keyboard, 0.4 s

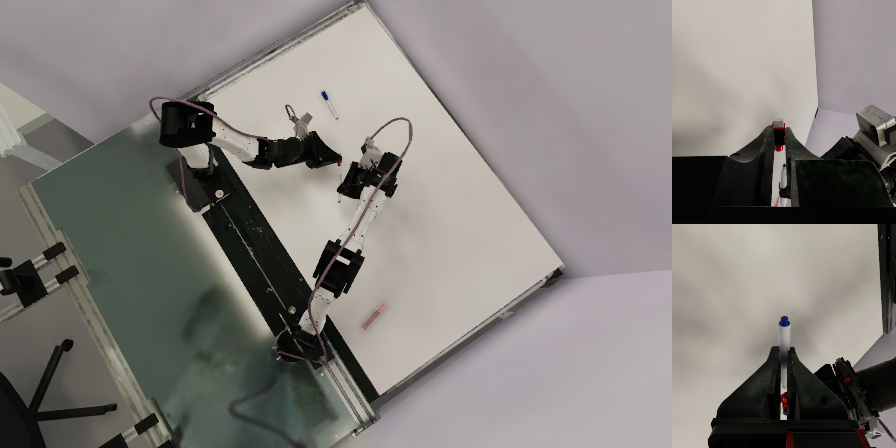R 20 1214 331, -51 76 39, -82 -57 4, 8. L 1 1223 436, 84 40 35, 43 -90 0, 13. Camera 1318, 0 98 18, 100 0 0

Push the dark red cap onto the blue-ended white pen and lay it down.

R> x8 L> s1 x13
